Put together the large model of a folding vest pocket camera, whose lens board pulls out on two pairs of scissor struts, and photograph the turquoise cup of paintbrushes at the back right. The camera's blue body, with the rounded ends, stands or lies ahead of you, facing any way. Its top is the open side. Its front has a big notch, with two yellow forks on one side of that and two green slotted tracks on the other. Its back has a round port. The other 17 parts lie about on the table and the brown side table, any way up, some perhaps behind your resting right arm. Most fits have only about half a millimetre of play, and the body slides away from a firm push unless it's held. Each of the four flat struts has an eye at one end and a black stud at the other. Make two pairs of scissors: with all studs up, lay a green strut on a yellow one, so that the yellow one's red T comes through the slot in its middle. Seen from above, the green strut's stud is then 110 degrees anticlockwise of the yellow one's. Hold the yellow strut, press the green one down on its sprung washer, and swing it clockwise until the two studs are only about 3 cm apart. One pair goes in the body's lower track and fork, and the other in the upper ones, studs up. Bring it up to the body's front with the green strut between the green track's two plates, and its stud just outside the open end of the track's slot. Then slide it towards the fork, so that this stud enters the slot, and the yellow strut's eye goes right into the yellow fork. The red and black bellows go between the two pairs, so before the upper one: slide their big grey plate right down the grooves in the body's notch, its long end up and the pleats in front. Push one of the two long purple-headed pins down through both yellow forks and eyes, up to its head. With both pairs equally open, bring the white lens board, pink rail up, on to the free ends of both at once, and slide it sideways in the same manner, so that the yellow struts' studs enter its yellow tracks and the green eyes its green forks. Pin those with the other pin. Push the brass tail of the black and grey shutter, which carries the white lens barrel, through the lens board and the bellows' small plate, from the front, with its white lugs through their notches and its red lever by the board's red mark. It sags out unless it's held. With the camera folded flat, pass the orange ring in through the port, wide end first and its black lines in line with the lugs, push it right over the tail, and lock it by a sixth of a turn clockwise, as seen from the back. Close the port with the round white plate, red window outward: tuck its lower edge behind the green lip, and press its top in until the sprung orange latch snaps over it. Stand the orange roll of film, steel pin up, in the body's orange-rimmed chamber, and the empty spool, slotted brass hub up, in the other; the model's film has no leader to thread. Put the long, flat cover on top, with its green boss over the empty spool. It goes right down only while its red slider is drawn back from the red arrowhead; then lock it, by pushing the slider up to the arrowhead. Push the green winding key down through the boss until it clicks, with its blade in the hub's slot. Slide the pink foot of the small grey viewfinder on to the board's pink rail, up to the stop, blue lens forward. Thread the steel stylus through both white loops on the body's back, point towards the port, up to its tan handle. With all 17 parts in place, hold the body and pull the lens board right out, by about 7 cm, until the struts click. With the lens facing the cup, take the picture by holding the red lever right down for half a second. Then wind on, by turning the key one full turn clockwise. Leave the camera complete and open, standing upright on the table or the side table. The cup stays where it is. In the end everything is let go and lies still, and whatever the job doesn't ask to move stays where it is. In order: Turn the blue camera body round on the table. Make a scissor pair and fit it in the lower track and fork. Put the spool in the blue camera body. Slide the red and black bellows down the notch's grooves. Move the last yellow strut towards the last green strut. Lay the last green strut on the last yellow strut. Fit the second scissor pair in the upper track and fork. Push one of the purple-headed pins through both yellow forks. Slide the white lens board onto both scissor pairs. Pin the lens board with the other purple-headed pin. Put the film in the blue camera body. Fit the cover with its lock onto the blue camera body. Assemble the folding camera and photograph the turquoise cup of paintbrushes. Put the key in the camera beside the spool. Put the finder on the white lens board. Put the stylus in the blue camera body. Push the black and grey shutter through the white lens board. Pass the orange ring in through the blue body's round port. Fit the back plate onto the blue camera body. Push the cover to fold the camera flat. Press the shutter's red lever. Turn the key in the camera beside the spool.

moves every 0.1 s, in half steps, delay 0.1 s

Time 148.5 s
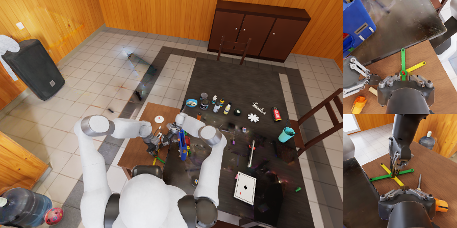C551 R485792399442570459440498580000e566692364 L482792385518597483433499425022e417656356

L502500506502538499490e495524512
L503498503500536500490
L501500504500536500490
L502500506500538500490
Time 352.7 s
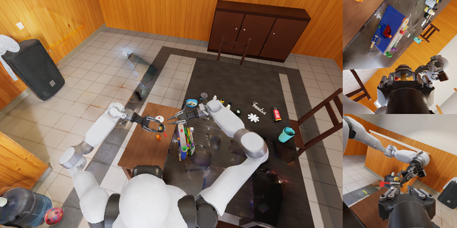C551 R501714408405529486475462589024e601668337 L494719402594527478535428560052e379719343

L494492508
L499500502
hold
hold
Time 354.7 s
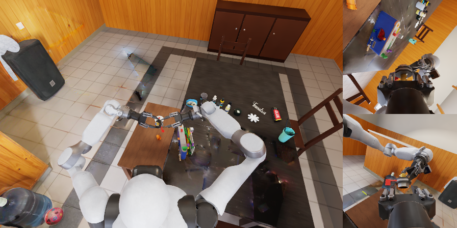C551 R493717406405529486476463590047e601672339 L491716404594527481533425557052e378718342

R489506497
R489506497
R491506496
R495504497e506510498
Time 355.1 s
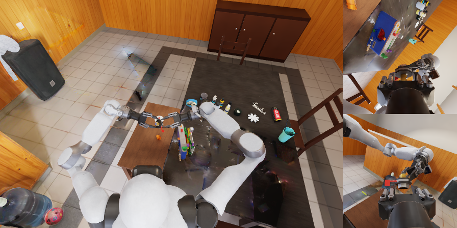C551 R491717406405529486476463590047e601672339 L491716404594527481533425557052e378718342

R498504499e506510498
hold
hold
R500500500500502500460
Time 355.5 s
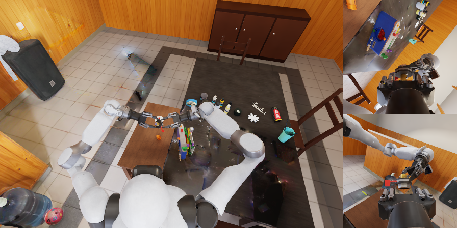C551 R490718406405529486475463590047e601674340 L491716404594527481533425557052e378718342

R500500500500502500460
R501500498500500500464
R502500499500500500465
R502500499500500500465
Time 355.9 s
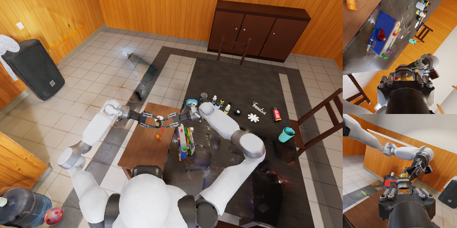C551 R490718406405529486476463590036e601674339 L491716404594527481533425557052e378718342

R502500499500500500465
L500500500500500500514
L500500500500500500514
L500500500500500500512
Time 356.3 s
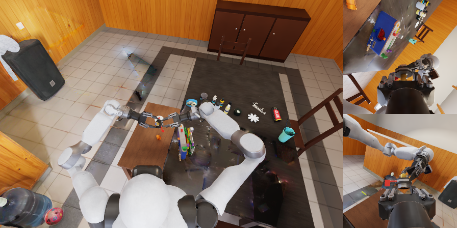C551 R490718406405529486476463590036e601674339 L491716404594527481533425557056e378718342

hold
L484496502
L472492505
L469492508
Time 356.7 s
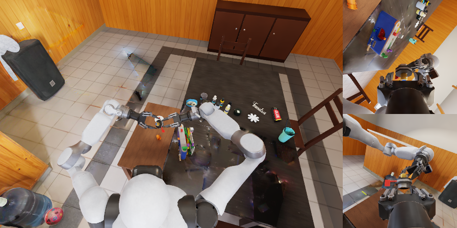C551 R491718406405529486476463590036e602674339 L489715404594527480533425557064e378718342

L477494506
L481496505
L483496505
L485496504e491484496
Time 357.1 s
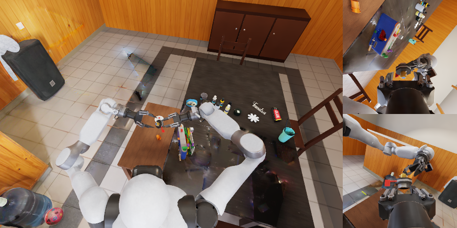C551 R491718406405529486476463590036e601674339 L485714406594527481533425557064e377717341

L486496502e491482496
L486500504
L490504501
L494504502
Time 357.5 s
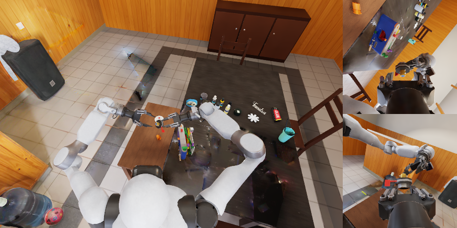C551 R491718406405529486476463590036e601674339 L482713406595526481532425557064e376715341

L498504499
L499504498
L499504498
L499504498
L501504498
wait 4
R520522507499502490490e499494498
R585578525497508466490e500480492
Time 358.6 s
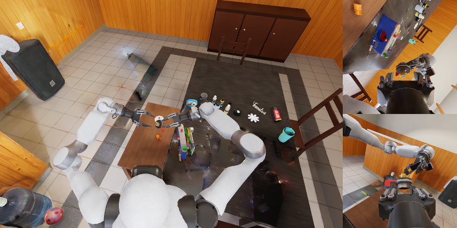C551 R491719406406530486476464590036e601673339 L482713406594527481533425557064e375715341

R677634544491516436490e500464484
R755648550485526419490e502456477
R794618538482530418490e501454473
R773574517484530430490e502460475
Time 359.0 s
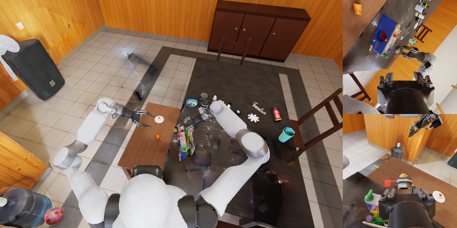C551 R528744412428568491474484595036e601667336 L482713406594527481533425557064e375715341

R687534504488522456490e501474481
R581508499495510483490e500488492
R521500501
R504498501
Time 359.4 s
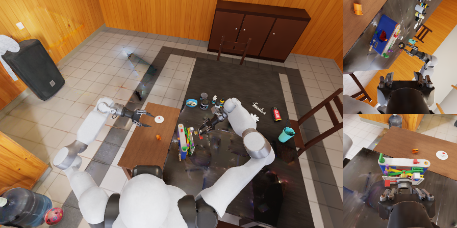C551 R559752413447585494483496598036e601662333 L482713406594527481533425557064e375715341

hold
hold
R501536502499502498490e502514508
R499614502497508495490e506546523
R496678491492510494490e509574533
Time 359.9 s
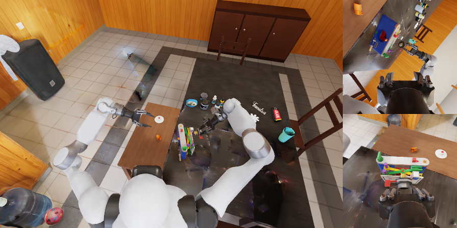C551 R559757415448585496485496599036e602664334 L482713406594527481533425557064e375715341

R494656479493508496490e509566525
R494572485e504532509
R497512497
hold
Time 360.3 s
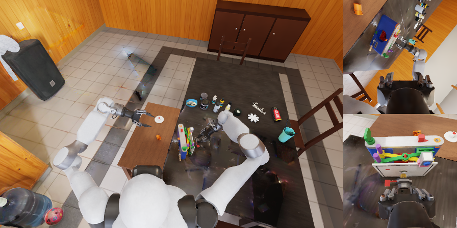C551 R559780413450587495489499599036e603673338 L482713406594527481533425557064e375715341

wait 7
R496500501
R492500500
R490500501
R492500500
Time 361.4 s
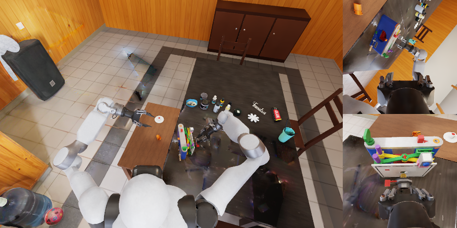C551 R558780413450587496489499599036e603673338 L482713406594527481533425557064e375715341

R494500500
hold
hold
hold
